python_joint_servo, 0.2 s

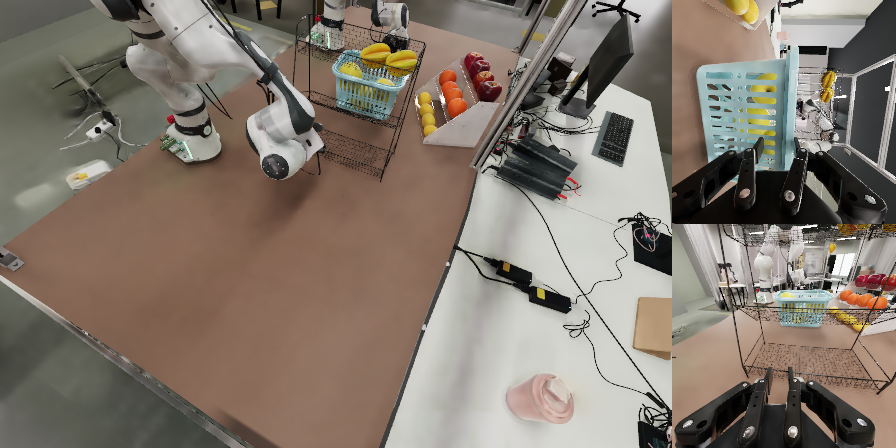R joints -59 22 47 -133 43 109 -142, 424 -410 164, -21 86 -47, 97 24 0, 27. L joints 49 34 -50 -146 -85 117 76, 393 246 163, 9 -99 -4, 5 -4 100, 52. Camera 862 -1146 877, -22 53 -82, 88 47 7
right.servo_j([-1.032, 0.376, 0.822, -2.317, 0.751, 1.909, -2.486])
right.gripper.move(0.027)
left.servo_j([0.853, 0.591, -0.875, -2.556, -1.480, 2.043, 1.328])
left.gripper.move(0.052)

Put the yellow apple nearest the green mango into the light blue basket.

right.servo_j([-1.031, 0.379, 0.823, -2.315, 0.751, 1.912, -2.486])
right.gripper.move(0.026)
left.servo_j([0.874, 0.591, -0.881, -2.521, -1.447, 1.998, 1.325])
